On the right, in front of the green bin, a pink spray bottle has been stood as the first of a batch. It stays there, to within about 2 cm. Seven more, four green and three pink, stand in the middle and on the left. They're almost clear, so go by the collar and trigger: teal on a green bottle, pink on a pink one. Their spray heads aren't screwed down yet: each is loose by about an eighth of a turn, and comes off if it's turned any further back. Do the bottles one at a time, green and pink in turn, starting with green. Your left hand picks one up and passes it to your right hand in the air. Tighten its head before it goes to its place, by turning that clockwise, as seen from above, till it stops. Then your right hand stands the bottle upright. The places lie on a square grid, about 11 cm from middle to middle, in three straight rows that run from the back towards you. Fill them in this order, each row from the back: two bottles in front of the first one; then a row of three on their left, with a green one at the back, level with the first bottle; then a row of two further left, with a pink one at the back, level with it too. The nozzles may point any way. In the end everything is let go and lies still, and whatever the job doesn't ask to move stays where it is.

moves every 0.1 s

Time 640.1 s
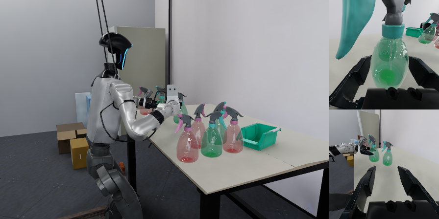C513 R509560548505506600600498495051e476570473 L499575613597515479479498402074e419574594

R486500534497475505500 L505492425499538499490
R489500527497479504500 L507493426499538499490
R494502519498486503500 L510492427499537499490
R497501514499491502500 L511493429499536500490
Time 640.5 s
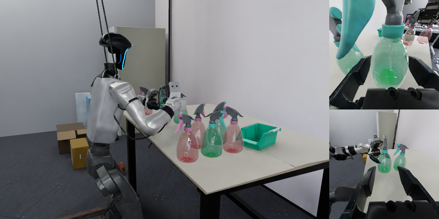C513 R505559557481508598598501519051e486568481 L501572588578514439439499421074e424573596

R499501507500496502500 L510495439499531500490
R500498503 L508499449499526501490
R501497501 L505502466499517502490
R501496501 L504500476499512501490
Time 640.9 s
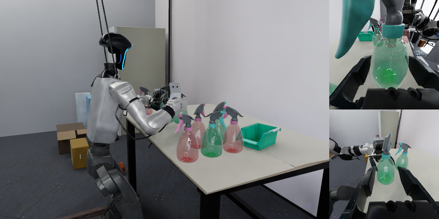C513 R504560558478508597598502522051e487568482 L503571572558514420419499441074e433573596

R501496501 L503500487499506501490
R501496501 L503499493499503500490
R501496501 L502499497
R501496501 L502498497
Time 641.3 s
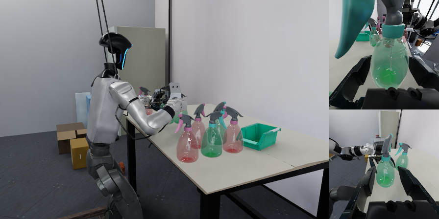C513 R504560559478508597598502522051e487568482 L503572570555514418417498444074e434572596

R501496501 L502498497
R502498500 L502497497
R502499500 L502497497
L502497497
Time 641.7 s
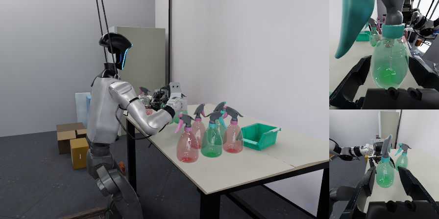C513 R505560559478508597598502522051e487568483 L503572570555514418417498444074e434572596

R501498500 L502498498
L502498497
L502498498
L502498498
L502498499
